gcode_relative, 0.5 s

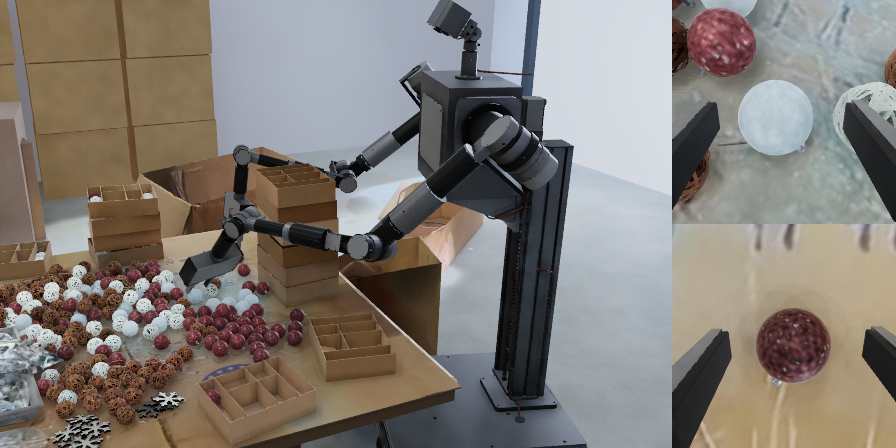R 631 -301 54, 13 5 -99, 34 -94 0, 54. L 726 -25 52, 39 -52 -76, -79 -61 1, 52. Camera 531 1773 881, -10 -93 -34, -99 11 0

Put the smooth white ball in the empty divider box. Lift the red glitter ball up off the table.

T1 G91 G1 X-6.1 Y-3.1 Z-31.4 A0.0 B0.0 C0.0 S48.9
T2 G91 G1 X5.6 Y-4.4 Z-33.5 A0.4 B0.1 C0.0 S44.6
